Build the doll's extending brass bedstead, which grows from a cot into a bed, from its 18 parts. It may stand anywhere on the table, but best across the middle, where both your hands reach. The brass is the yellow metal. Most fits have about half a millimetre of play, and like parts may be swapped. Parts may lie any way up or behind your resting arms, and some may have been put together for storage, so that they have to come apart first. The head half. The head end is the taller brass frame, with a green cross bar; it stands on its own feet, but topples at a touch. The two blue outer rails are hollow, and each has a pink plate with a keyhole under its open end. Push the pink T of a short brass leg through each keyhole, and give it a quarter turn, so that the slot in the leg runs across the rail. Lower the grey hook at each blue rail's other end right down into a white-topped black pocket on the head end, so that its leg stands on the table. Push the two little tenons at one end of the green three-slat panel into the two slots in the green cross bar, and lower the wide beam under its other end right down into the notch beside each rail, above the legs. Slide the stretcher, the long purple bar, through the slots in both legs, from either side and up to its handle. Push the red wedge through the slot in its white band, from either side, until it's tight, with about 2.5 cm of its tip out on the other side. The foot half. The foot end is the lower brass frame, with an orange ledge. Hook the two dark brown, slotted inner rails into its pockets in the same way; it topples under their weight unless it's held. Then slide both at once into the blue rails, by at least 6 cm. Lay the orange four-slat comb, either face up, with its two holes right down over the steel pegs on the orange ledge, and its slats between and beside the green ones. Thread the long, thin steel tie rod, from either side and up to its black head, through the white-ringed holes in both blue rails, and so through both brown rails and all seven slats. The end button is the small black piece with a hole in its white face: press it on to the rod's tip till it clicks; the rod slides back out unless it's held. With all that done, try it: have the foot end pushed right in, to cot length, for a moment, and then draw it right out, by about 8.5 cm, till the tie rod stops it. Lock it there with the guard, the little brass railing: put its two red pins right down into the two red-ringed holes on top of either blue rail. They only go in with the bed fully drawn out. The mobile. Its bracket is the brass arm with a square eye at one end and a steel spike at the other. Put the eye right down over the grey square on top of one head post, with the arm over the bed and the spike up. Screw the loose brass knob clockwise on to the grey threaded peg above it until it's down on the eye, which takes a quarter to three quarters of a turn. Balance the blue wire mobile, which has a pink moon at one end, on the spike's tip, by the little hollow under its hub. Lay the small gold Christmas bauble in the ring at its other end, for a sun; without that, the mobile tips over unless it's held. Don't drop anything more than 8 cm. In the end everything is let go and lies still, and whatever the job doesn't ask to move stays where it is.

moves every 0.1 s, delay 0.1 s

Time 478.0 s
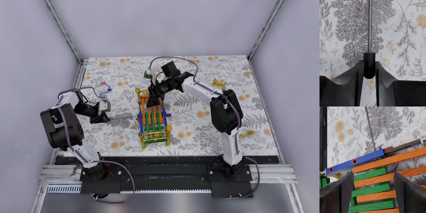C560 R477704373413547486509543590053 L423723360569572507512498401015

L507499502
L506499501
L505500501
L504500501
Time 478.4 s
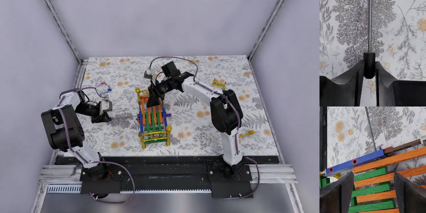C560 R477704373413547486509543590053 L424723361569572507512498401015

L502500501
hold
hold
hold
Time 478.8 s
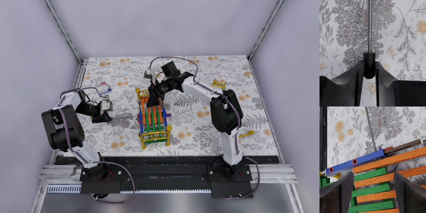C560 R477704373413547486509543590053 L424723361569572507513498401015

L502500501
L503500501
L507499502
L510499502
L512499502
L513499502
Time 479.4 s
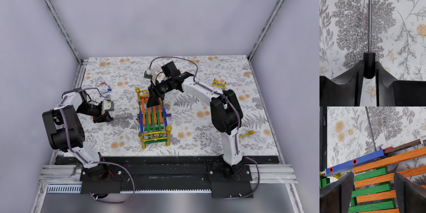C560 R477704373413547486509543590053 L427723361569572507512498401015

L509499501
L509499501
L508499501
L509499501
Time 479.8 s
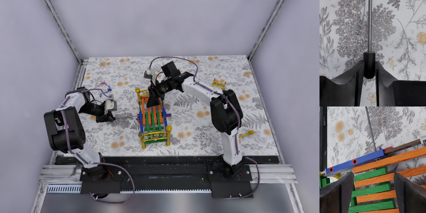C560 R477704373413547486509543590053 L430723362569572507512498401015

L509499501
L509499501
L506499501
L503499501
